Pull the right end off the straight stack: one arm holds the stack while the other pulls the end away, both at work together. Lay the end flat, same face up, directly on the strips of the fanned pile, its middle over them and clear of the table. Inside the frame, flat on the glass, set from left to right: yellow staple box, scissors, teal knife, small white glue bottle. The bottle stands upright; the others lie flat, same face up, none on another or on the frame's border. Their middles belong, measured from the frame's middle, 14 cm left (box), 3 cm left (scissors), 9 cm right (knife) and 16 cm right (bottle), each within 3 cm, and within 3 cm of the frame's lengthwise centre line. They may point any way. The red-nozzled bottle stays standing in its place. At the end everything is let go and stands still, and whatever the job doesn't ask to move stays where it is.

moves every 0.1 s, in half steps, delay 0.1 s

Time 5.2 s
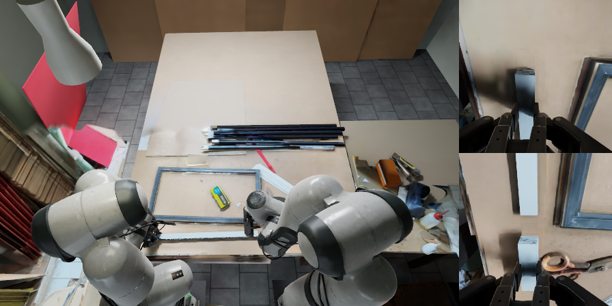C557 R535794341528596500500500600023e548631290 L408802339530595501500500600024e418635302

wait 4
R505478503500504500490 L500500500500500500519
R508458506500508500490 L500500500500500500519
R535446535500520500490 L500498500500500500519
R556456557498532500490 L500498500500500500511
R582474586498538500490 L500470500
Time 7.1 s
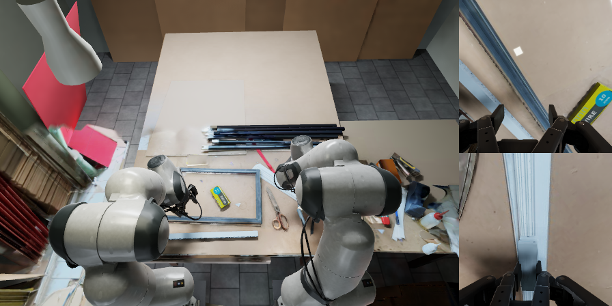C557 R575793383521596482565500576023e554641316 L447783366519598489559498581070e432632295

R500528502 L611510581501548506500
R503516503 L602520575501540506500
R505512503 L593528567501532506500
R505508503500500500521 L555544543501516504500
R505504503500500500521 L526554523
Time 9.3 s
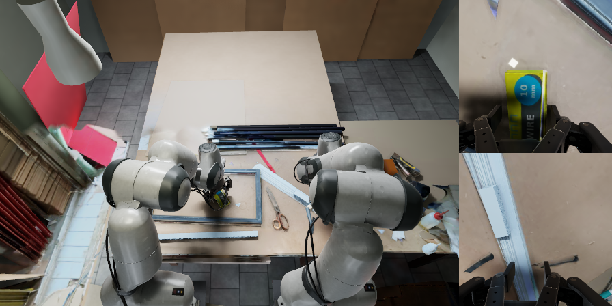C557 R602784378515597482582498557044e562638310 L475804386509598485587500550069e438648327

R621498482505534505506 L499500502500502500470
R621498482505534505506 L500498500500502500480
R623496482505534505506 L500498500500500500460
R621498480503534503500 L500498500498500500460
R619502483503532503500 L500496500498500500460
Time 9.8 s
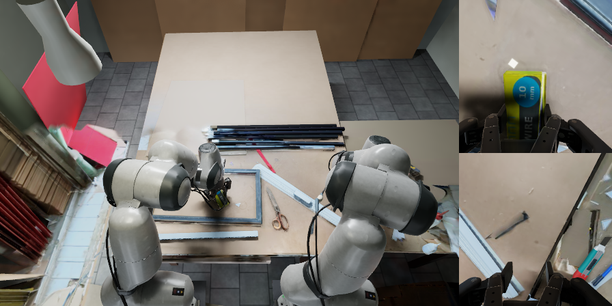C557 R635783372507598483596498527052e573642314 L475804386509598485587500550054e438648327

R622504484505534505500 L500494500
R621520480505534505500 L500482502
R618532479505534505500 L500470498
R582562483503524503500 L500454498
R551578488503514503500 L499448496
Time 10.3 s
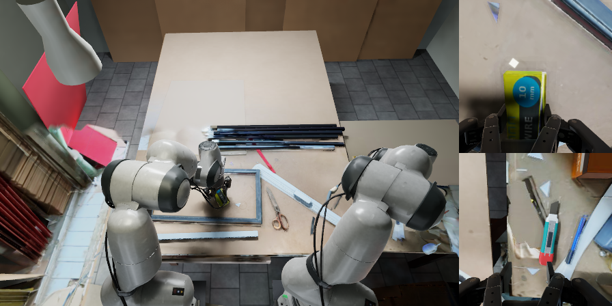C557 R663788367501599485600499500052e585650320 L475800386509598485587500550054e438647325

R515574494502506501500 L501468496
R505558497 L501490496
R496524501 L501504498
R497504503
R499494502
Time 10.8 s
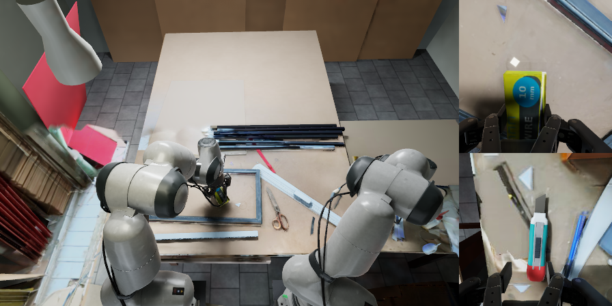C557 R668803365499599486600500495052e592660326 L475795386509598484587500550054e438644321

R499496502
hold
hold
hold
hold
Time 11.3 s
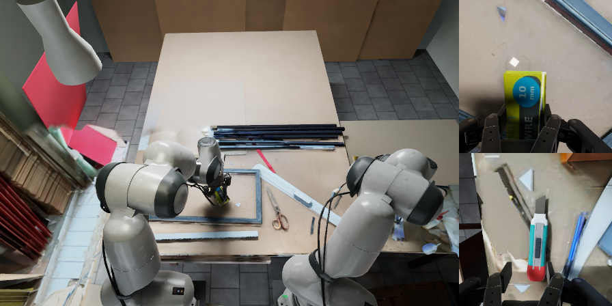C557 R667802365499599486600500495052e592661326 L475795386509598484587500550054e437643320

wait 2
R509524504500506500500 L490478500
R520546508500512500500 L482454502
R520554506498508500500 L434448507500504500490
R511544502 L396462510
R500520500 L363490513500504500490
R502512500 L363498513
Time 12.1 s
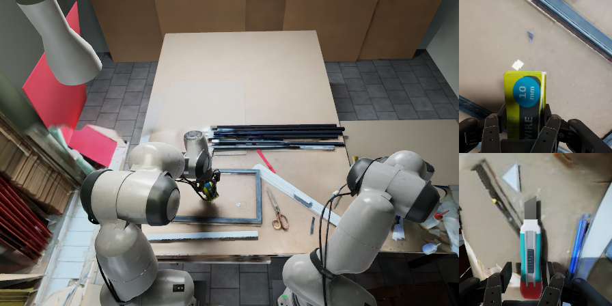C557 R670811365498599485599501490052e595666329 L459786388509598484588500548054e433639315

R504510499501500498481 L370504514500506500490
R502508501501500498481 L366512515500506500490
R500504500500500500472 L382536515500506500490
R500500500500500500482 L405560514
R502500500500500500469 L453570511
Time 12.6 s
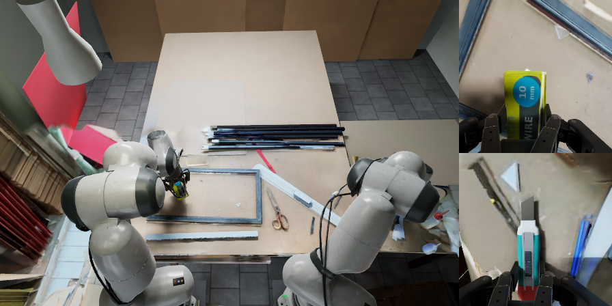C557 R670813365498599486599501490030e596667329 L426790390509598484590499544054e424641316

R502500500500500500469 L483564508
R502498500500500500469 L503542505
R502496501 L501528504
R501482504 L495516503
R499470504 L497510503
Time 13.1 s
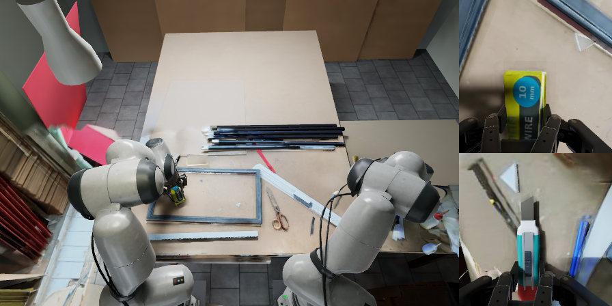C557 R670812366498599486599500490030e596666329 L422802391509598484590499544054e421647325

R499454502 L499506504500502502516
R499450502 L499506504500502502516
R498470499 L497504503500500502516
R497492497 L497504503500500502509
R499506494 L498504500
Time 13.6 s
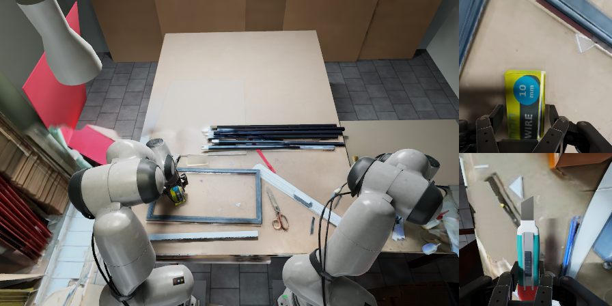C557 R670803367498599486599501490030e593662327 L422802391509598484590499543070e421647326

L500504502
L498504500
hold
hold
hold
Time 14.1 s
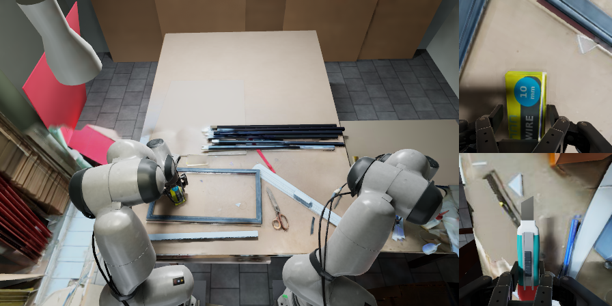C557 R670804367498599486600500490030e593661326 L422803392508598484590500543070e422647325

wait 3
R501472504 L500474500
R500446508 L500448500
R473412515 L489402496
R444402517 L479378490
R399426517 L452374487
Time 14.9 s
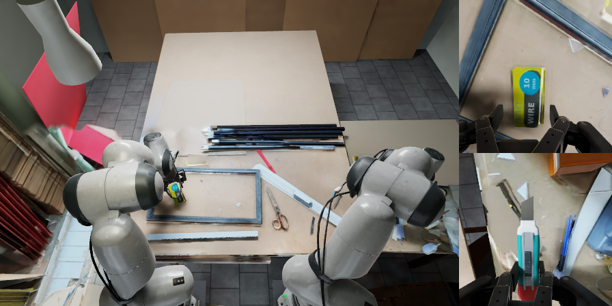C557 R667791369498599486599501490030e589655323 L420790392507599485590500543070e423642318

R376452514 L431384485
R363486509500496498490 L410400484
R365496513501494498490 L402408484
R365502511501494498490 L395416483
R365502511502494500490 L391420482
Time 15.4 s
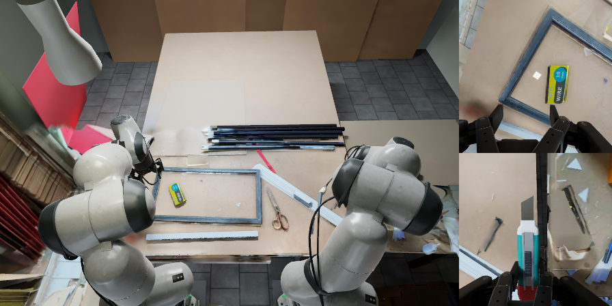C557 R634782373498599486600501493030e573642313 L399762389507599485590500544070e422634301

R365502511502494500490 L398428485
R365502513500494500490 L406434485
R366502515500494498490 L432450489
R364502515501494498490 L449462491
R365502513502494500490 L478482495
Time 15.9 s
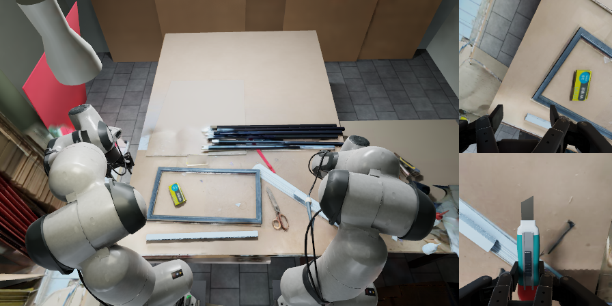C557 R594783376500599485600500500030e563636306 L374745386507599485590500544070e419633297

R365502511502494500490 L495496497
R366502515500494500490 L504502499
R362502516502494500490
R364502515500494500490
R364502515500494502490
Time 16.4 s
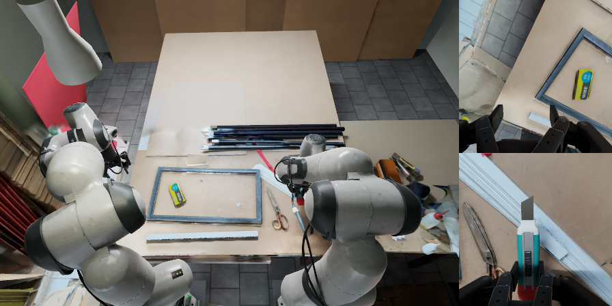C557 R558783379501599486600500506030e554635304 L373744386508598484590500543070e419633297

R364502515500494502490
R362504516500494500490
R362504516500494500490
R360504518500494500490
R364504517500494500490
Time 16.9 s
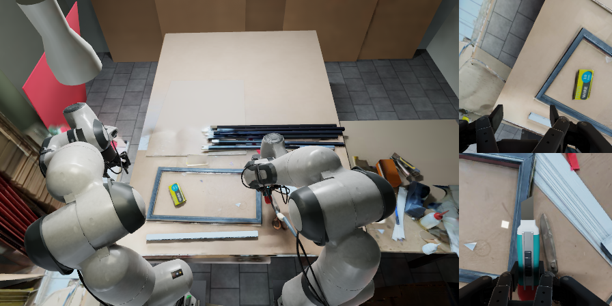C557 R526784382502599487599500512030e546637307 L373744385508598484590500543070e419633297

R362504516498494500490
R362510516
R365518519500498500490
R383540517
R400556513
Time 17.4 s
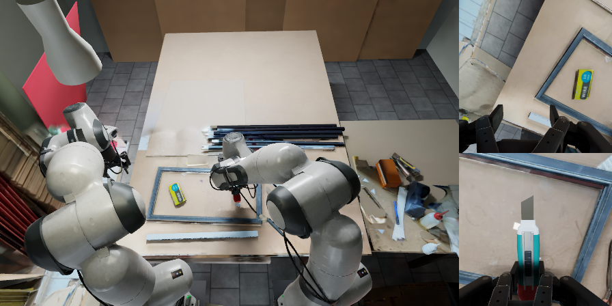C557 R490787385502599486599500516030e535643315 L373744385508598484590500543070e419633297

R447564512
R480562511
R501542506
R499528504
R495514503
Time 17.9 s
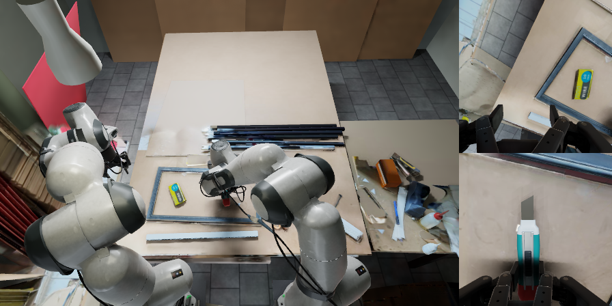C557 R481800386503599486599500516030e528652324 L373744385508598484590500543070e419633297

R497510503
R497506505500500502521
R497504505500500502521
R499502504500500502521
R499502502500500500513
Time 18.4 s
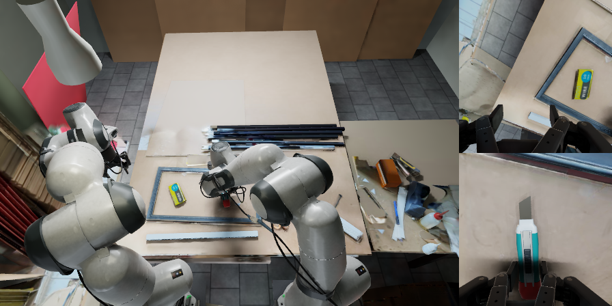C557 R481802386503599486599500516042e527653325 L373744385508598484590500543070e419633297

R496502501
R496502501
hold
hold
hold
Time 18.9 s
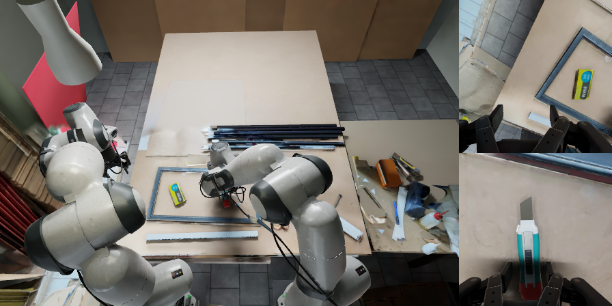C557 R480802386502599486599500516050e528652324 L373744385508598484590500543070e419633297

hold
R502474500
R502448500
R538420487500498502500
R574414473502496501500
R616442461507494503495
R626466458509492504495
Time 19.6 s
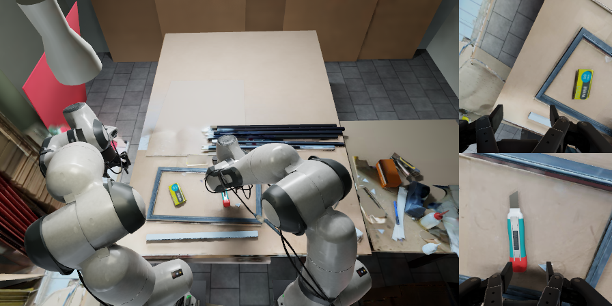C557 R491787384502599488598500518050e534644315 L373744385508598484590500543070e419633297

R633494455509492504493
R634498457509494502500
R630504458509492502500
R628510458511492504500
R617530463509494504500
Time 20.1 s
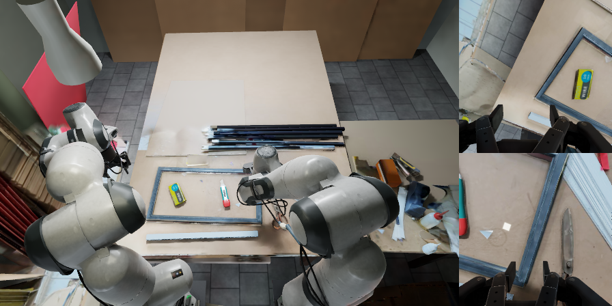C557 R525785374501600495597500525042e547634301 L373744385508598484590500543070e419633297

R603544468509494502500
R552556484
R519560494
R496536501
R497510503
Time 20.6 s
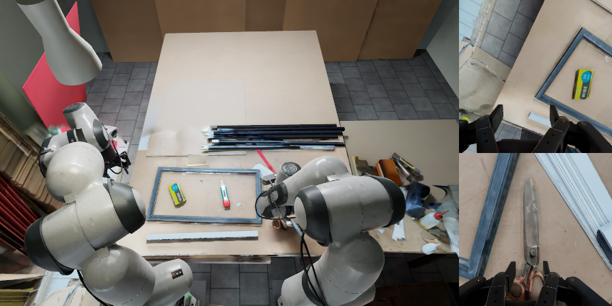C557 R542798368500600500596500528042e550635305 L373744385508598484590500543070e419633297

R499492502
R500496498
hold
hold
hold
hold
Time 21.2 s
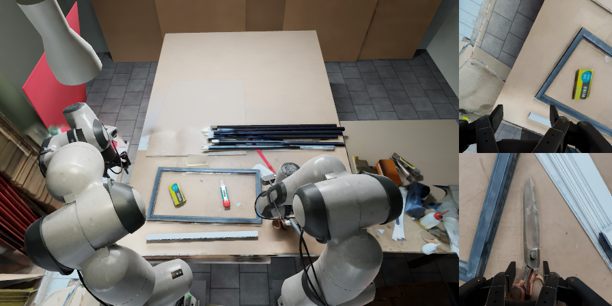C557 R542797368500600500596500528042e550636307 L373744385508598484590500543070e419633297

hold
R500506500
R502512500
R502516500
R502516501
R501514504
R501514504
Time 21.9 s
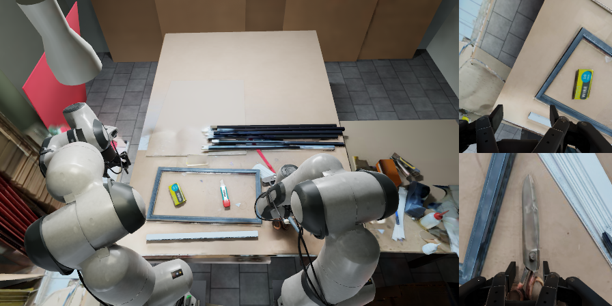C557 R542800368500600500596500528042e549637309 L373744385508598484590500543070e419633297

R503516503
R502512501
R500510502
R499506502
R500506502
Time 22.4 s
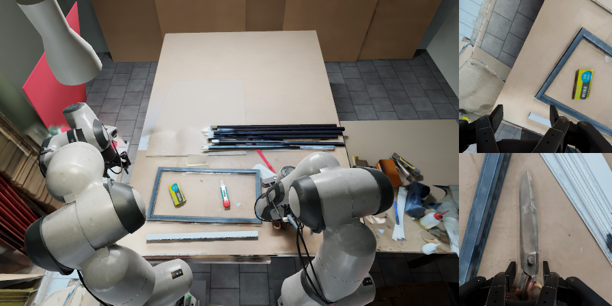C557 R542803368500600500596500528042e549639313 L373744385508598484590500543070e419633297

R500506502
R500504502
R500504502
R500504502
R500506502
R500500500
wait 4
R500498500
R500498500500500500474
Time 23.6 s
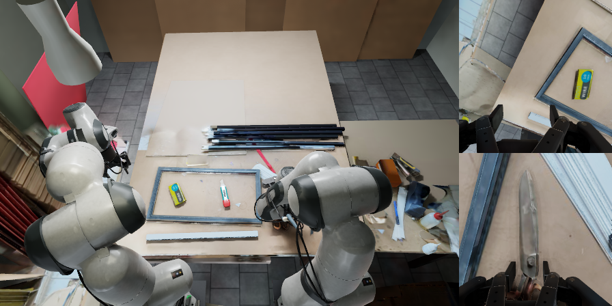C557 R542804368500600500596500528042e549639314 L373744385508598484590500543070e419633297

R500496500500500500474
R500498500500500500461
R500500498500500500471
R500500500500500500474
R500498500500500500474
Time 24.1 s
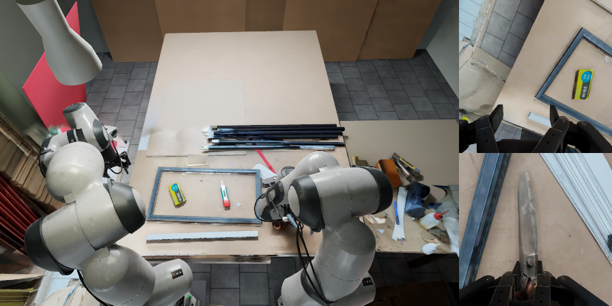C557 R542804368500600500596500528025e549639312 L373744385508598484590500543070e419633297

R500496500500500500474
R500494500
R500480500
R500468500
R500454500
R502450500
R502470501
